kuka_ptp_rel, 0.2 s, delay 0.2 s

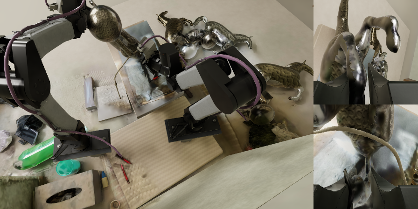R joints 22 78 14 45 -12 -19, 310 -75 315, 77 55 -32, 63 -74 24, 21. L joints -15 98 70 -4 -8 -67, 485 94 414, 84 -7 -53, 43 -51 74, 16. Camera -165 -44 946, 37 -6 -93, -16 -99 0

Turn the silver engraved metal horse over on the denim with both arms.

R: PTP_REL {A1 1.74, A2 -0.41, A3 0.04, A4 0.15, A5 3.79, A6 4.77}
R: GRIP(0.0)
L: PTP_REL {A1 -1.78, A2 2.64, A3 3.77, A4 -0.60, A5 -1.53, A6 0.25}
L: GRIP(0.0)
